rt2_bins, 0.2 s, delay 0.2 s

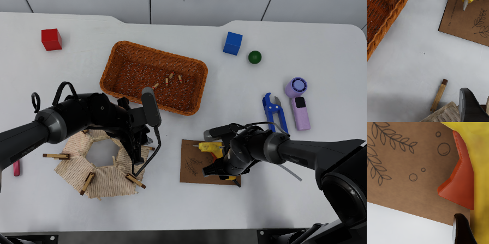R 199 -179 44, -1 0 -100, 26 -97 0, 29. L 262 38 146, 11 -44 -89, -97 -26 1, 21. Camera 3 7 862, 38 -8 -92, -2 -100 7

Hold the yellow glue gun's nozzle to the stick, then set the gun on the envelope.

0 128 128 128 128 128 128 255 128 128 130 128 127 128 200
